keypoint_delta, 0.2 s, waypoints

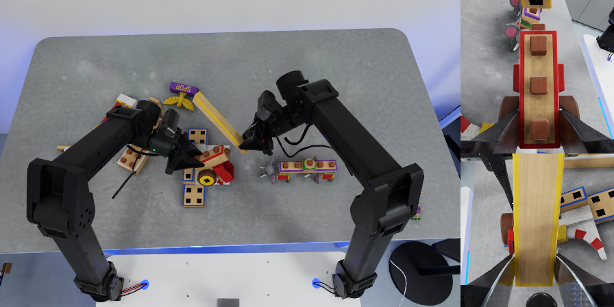R 30 670 330, -78 60 -18, 10 40 91, 31. L -84 726 305, 87 45 -20, -1 -40 -92, 31. Camera 847, 0 91 41, 100 0 0

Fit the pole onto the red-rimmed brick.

R495497497498503525490478468 L505506503506495524507470466
